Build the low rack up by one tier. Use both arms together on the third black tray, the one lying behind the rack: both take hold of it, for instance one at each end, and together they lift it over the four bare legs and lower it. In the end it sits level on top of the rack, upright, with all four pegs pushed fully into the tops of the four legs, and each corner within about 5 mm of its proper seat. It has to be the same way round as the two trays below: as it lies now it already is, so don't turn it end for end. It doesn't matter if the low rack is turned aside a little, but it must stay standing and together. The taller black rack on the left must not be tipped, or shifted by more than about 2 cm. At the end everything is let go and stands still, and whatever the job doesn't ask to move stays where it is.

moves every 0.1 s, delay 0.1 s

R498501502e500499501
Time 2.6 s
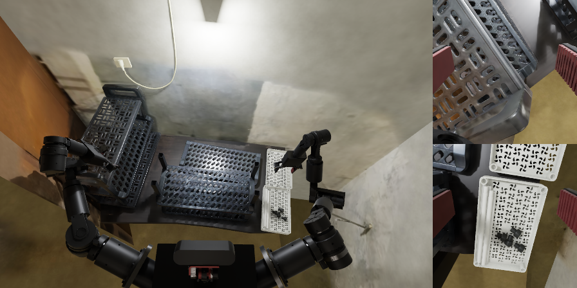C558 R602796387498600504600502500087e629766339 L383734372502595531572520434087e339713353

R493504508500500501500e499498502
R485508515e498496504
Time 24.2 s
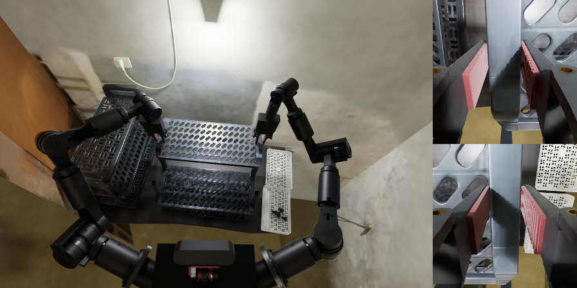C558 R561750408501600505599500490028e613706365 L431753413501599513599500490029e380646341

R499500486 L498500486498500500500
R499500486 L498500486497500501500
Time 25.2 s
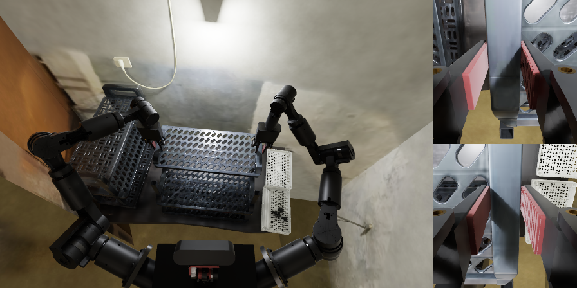C558 R560750394501600505599500490028e617707365 L430753400501600506599500490029e376644338

R499500486 L499500486498500501500
R500500492 L499500491
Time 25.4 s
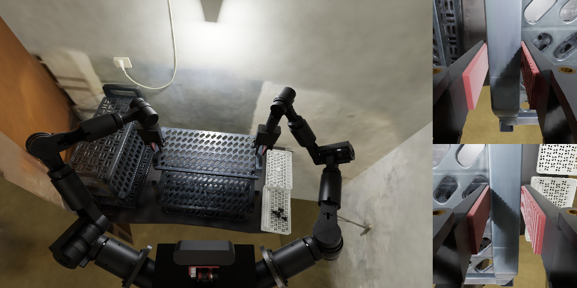C558 R559750391501600505599500490028e617708365 L429753397500600504599500490029e376643337

R499500492e507495498 L499500491498500500500
R499501488e508494498 L498501488
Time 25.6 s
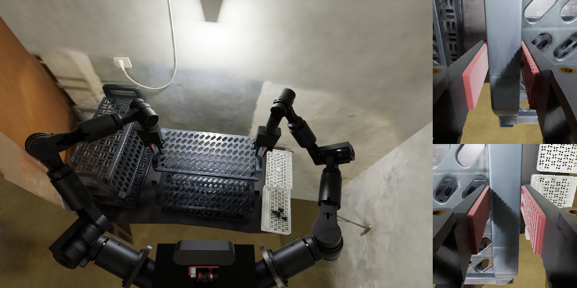C558 R559750390500600505599500490028e618708364 L429754395500600503599500490029e375643337

R500501486 L498501486497500500500
R499501486 L499501486
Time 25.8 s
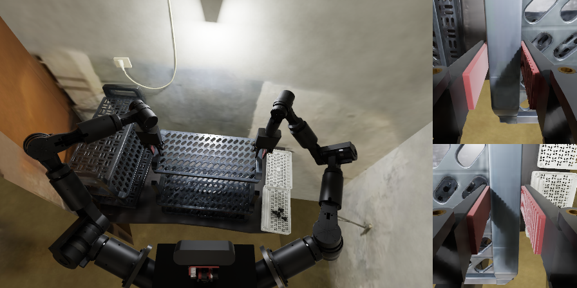C558 R559750387500600505599500490028e619707364 L429754392500600501599500490029e374643336

R499500486 L498501485498500501500
R499500486 L498501485497500500500
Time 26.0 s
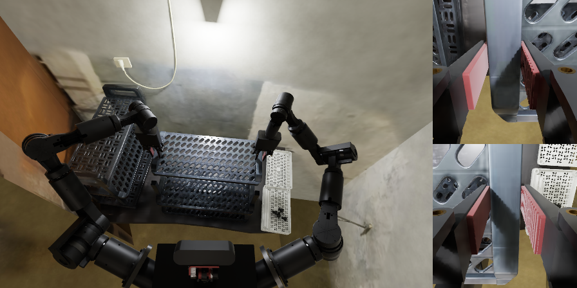C558 R559750384501600505599500490028e619707364 L429754389500600500599500490029e374643336

R500500492 L499500492
R500501492e506494498 L499501491
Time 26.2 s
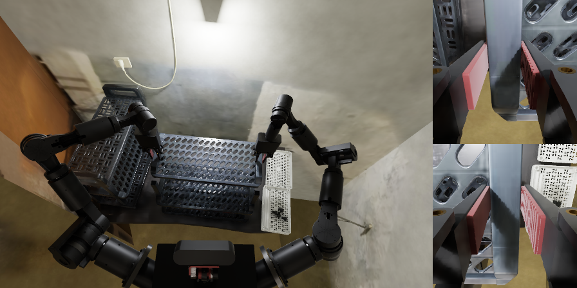C558 R558750382501600505599500490028e620707364 L428754387500600498599500490029e373642335

R499501488e507493498 L499501487498500501500
R500501486 L498501486
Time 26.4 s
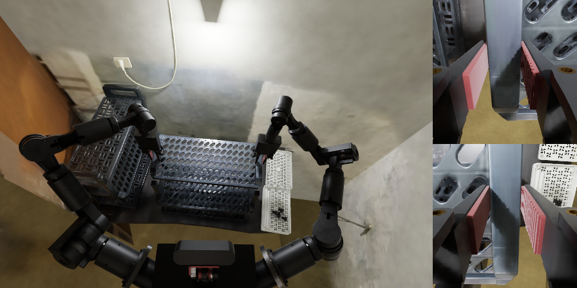C558 R558751379500600505599500490028e621707364 L428754384500600497599500490029e372642335

R499500487 L498501487498500500500
R499500488 L499500487498500500500
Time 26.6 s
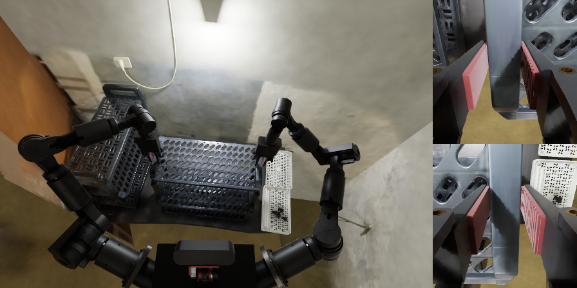C558 R558751376500600505599500490028e621706364 L428755382500600496599500490029e372642334

R499501489 L499501488498500500500
R500501490 L499501490e494504502
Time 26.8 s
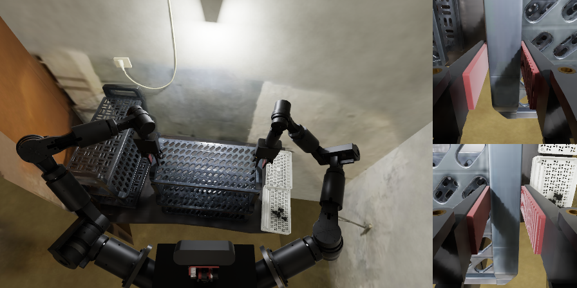C558 R558751374501600505599500490028e621706364 L428755379500600494599500490029e370642334

R500500491e505493498 L498500491499500501500e493504502
R500500492e505492498 L498501491
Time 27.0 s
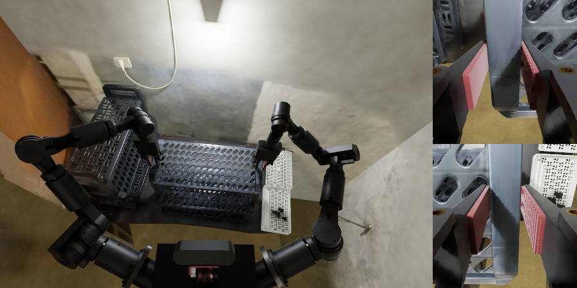C558 R557751372500600505599500490028e622706363 L427755377499600494599500490029e369642334

R500500493 L499501492
R499500494 L499501493499500500500
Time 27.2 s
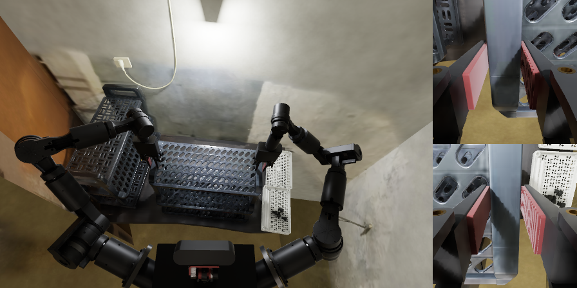C558 R557751370501600505599500490028e622705363 L428755375499600493599500490029e368643334

R499500494 L499500494
R500501494 L499500494
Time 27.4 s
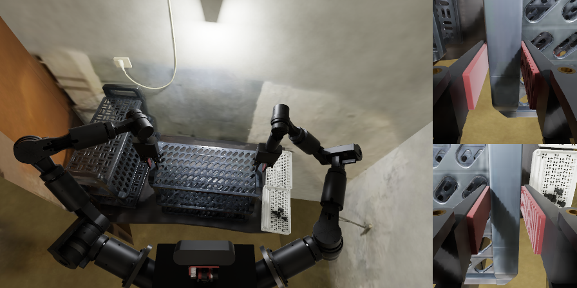C558 R557751369501600505599500490028e622705363 L427755375499600493599500490029e368643334

R500500495 L499500495
R500500496e504494498 L499501495
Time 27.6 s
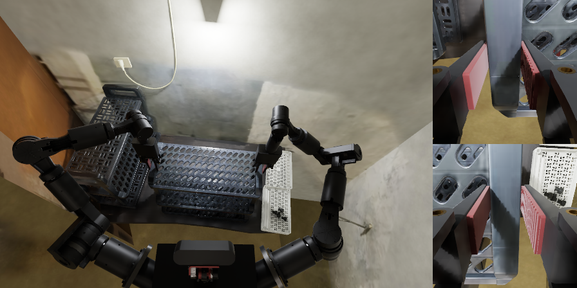C558 R557752368501600505599500490028e622704363 L427755373499600493599500490029e367643333

R500500496e504493498 L499501496
R500500497 L500500496
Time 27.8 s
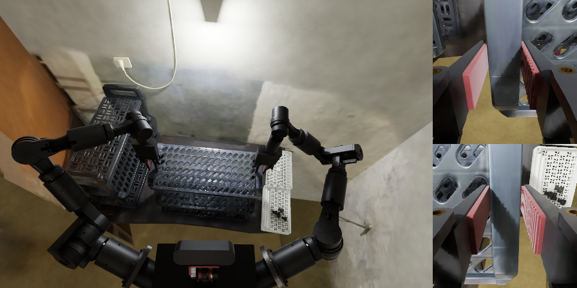C558 R557752367501600505599500490028e623704363 L427755372499600492599500490029e367642333

R500500497 L500500497
R500500497 L499500497e496504503
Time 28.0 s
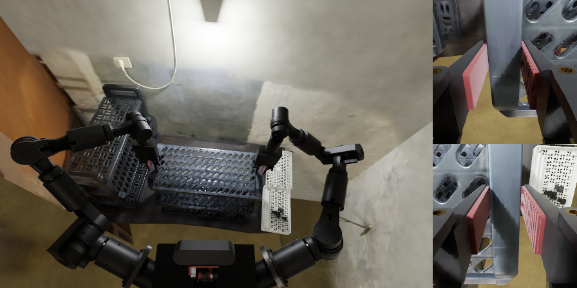C558 R557752367501600505599500490028e623703363 L427755372499600492599500490029e366643333

R500500497 L499500497e495504503
R500500497 L499501497
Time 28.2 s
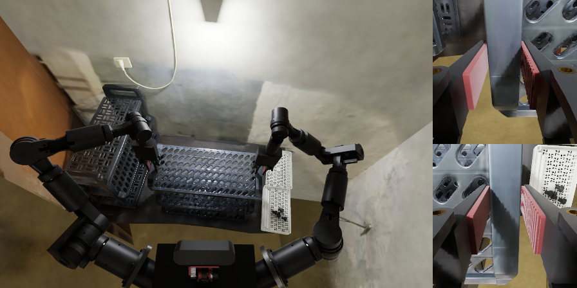C558 R557752366500600505599500490028e623703363 L427755371499600493599500490029e366643333

R500500498 L500500498
R500500498 L500500498499500500500
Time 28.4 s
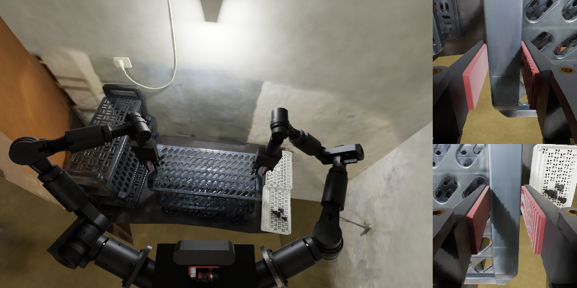C558 R557752366501600505599500490028e623703363 L427755371499600492599500490029e365643333

R500500498 L499501497
R500500498 L499500497
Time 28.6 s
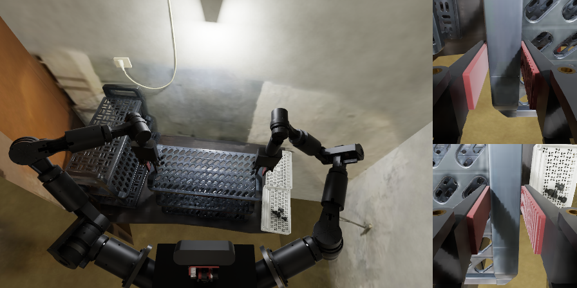C558 R557752365500600505599500490028e623703363 L427755371499600492599500490029e365643333

R500500497e504494498 L499500497
R500500497e504493498 L499500497
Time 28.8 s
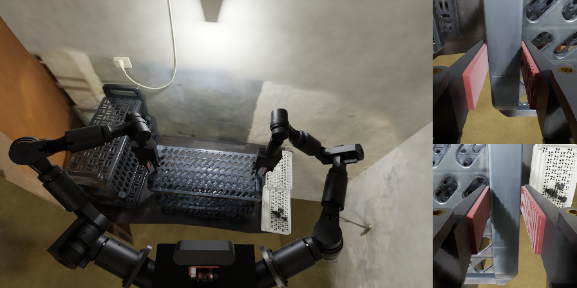C558 R557752364501600505599500490028e623702363 L427755370499600492599500490029e365643333

R500500498 L499500498
R500500498 L500500498
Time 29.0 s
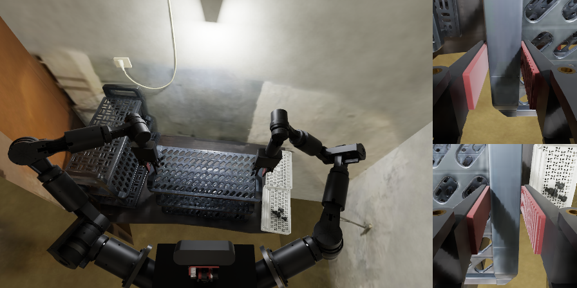C558 R557752364500600505599500490028e624702362 L427755369499600492599500490029e365643333

L500500498
hold
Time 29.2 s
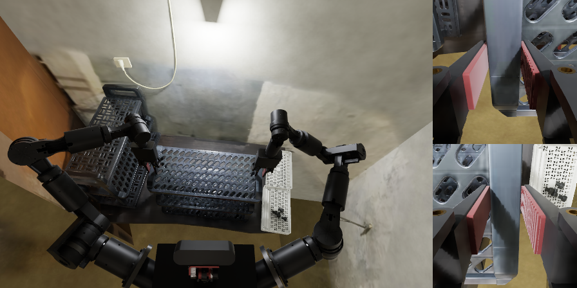C558 R557752364501600505599500490028e624702362 L427755369499600492599500490029e364643333

Le498503503
Le498503503
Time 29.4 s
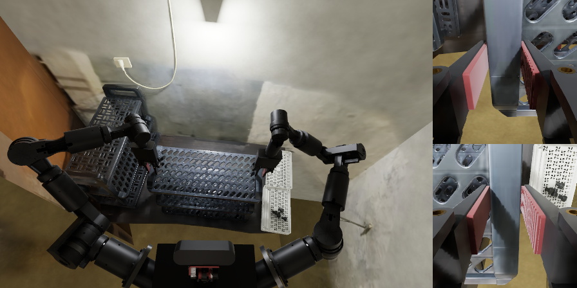C558 R557752364500600505599500490028e624701362 L427755369499600492600500490029e364643333

hold
hold
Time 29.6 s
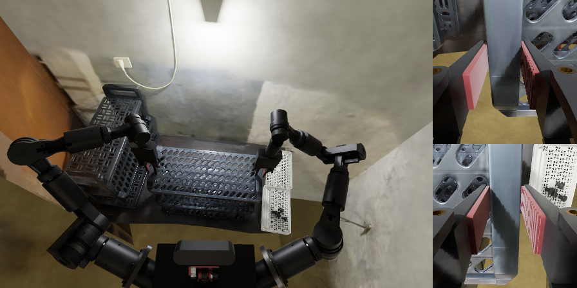C558 R557752364500600505599500490028e624701362 L427755369499600492600500490029e364644333

hold
R500502500 L499502499
R500503499 L499503498
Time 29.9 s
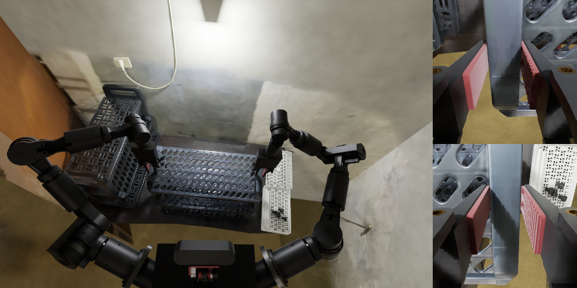C558 R557752364501600505599500490028e624701362 L427755369499600492599500490029e364644333

R500505499 L500505499
R500506500 L500507499
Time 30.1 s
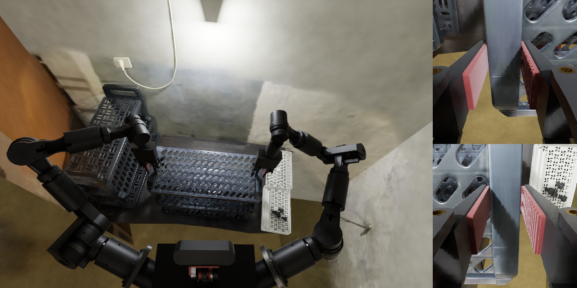C558 R557753363501600505599500490028e624702362 L427756368499600492600500490029e364644333

R499504501 L500504500
R499504501 L500504500
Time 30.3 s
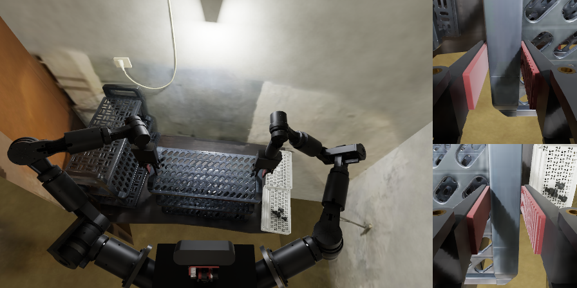C558 R557754363501600505600500490028e624702362 L427757368499600492600500490029e364644334

R500506500e505497498 L500505500
R500506500e506497498 L500506500
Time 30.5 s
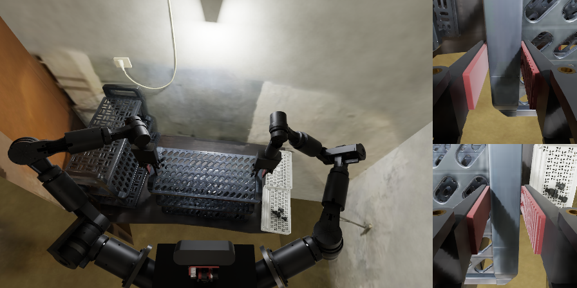C558 R556755363500600505600500490028e625702362 L426758368499600492600500490029e364644334

R500505500 L500505500e495505504
R500504500 L500504500e495506504
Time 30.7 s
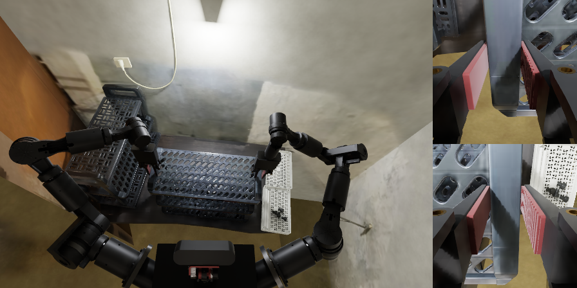C558 R556756363501600505599500490028e626702362 L427759368499600492600500490029e363645335

R500504500 L500504500
R500504501 L500504499
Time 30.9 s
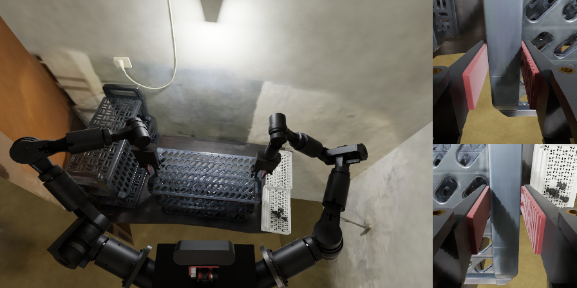C558 R557757363501600505599500490028e626702362 L427760368499600492599500490029e363646335

R500503501 L500504499
R500503500 L500503500
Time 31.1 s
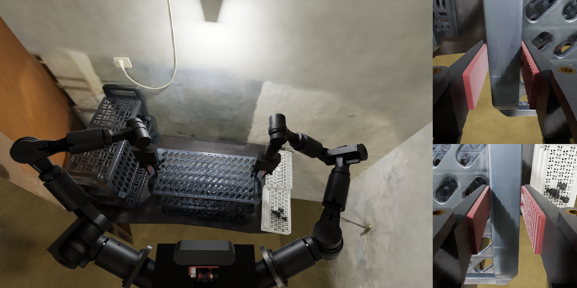C558 R557757363501600505600500490028e626703362 L427761368499600492600500490029e363646336

R500503500e504495498 L500503500
R500503500e505494498 L500503500
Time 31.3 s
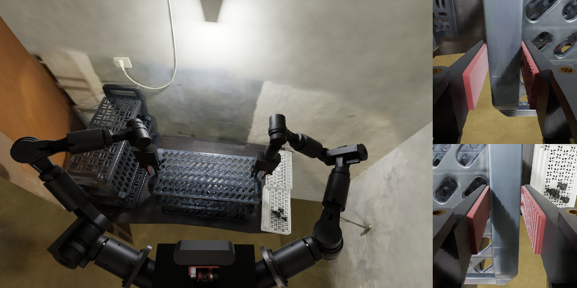C558 R556758363500600505600500490028e627702361 L426762368499600492600500490029e363646336

L500502500
R500502501 L500502500
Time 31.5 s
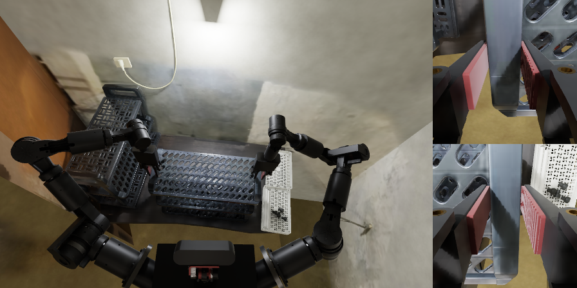C558 R557759363501600505599500490028e627702361 L427762368499600492600500490029e363646336

R500502501 L500502500e495505503
R500502500 L500503500e494506504
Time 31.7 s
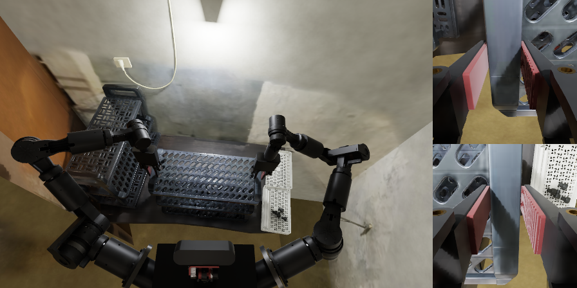C558 R557759364501600505600500490028e628702361 L427762368499600492600500490029e363647336

R500503500 L500503500
R500503500 L500502500
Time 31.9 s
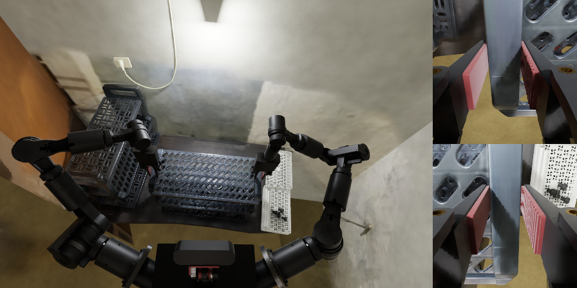C558 R557759363501600505599500490028e628702361 L427763368499600492599500490029e362648337

R499502500e504494498 L500502500
R499502501e504493498 L500503500
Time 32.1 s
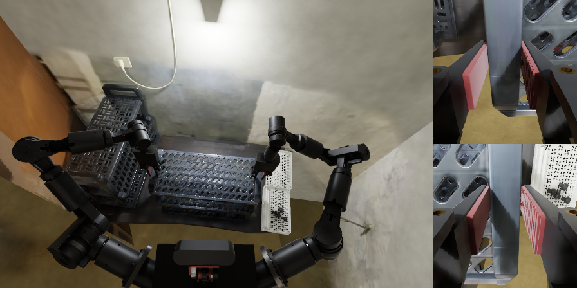C558 R557760363501600505599500490028e628701361 L427763368499600492599500490029e362648337

R500502501 L500503500
hold
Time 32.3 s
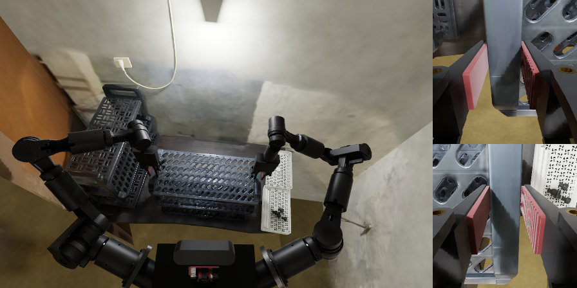C558 R557760363501600505599500490028e629700360 L427763368499600492599500490029e362648337

hold
Le496504502
Le496504502
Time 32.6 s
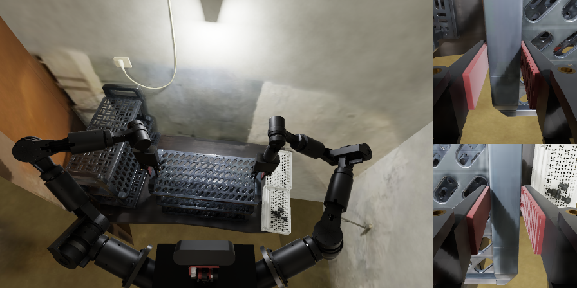C558 R557760363501600505599500490028e629700360 L427763368499600492599500490029e362649338

hold
hold
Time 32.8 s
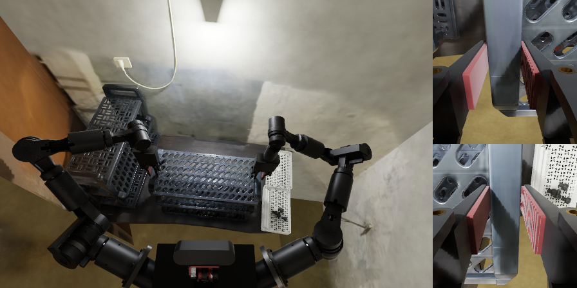C558 R557760363501600505599500490028e629700360 L427763368499600492599500490029e361649338

hold
R500500500501499500525 L500500499501500500524
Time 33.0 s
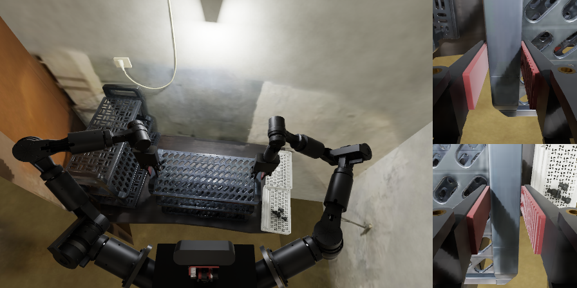C558 R556760363501600505599500490028e629700360 L427763368499600492599500490029e361649338

R500500500501499500525 L500500499501500500524
R500499501500500500523 L500500500500499500519
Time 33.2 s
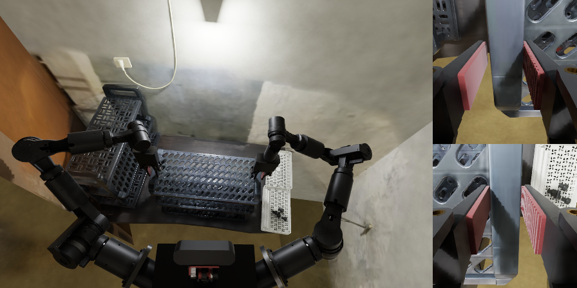C558 R557760363501600506600500490046e629700360 L426764368499600493599500489048e361649338

R500499501500500500507
R500494500 L500494500
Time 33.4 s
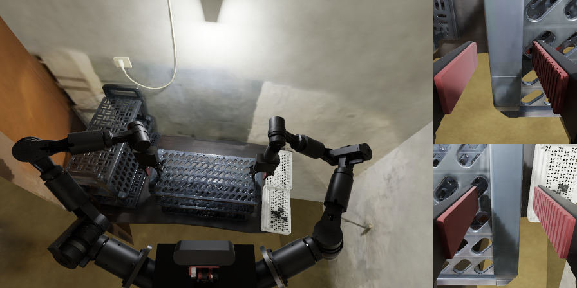C558 R557760363501600506600500490051e629700360 L427764368499600493599500489051e361649338

R500490499 L500489500
R499487500e500488498 L500486500e495502499
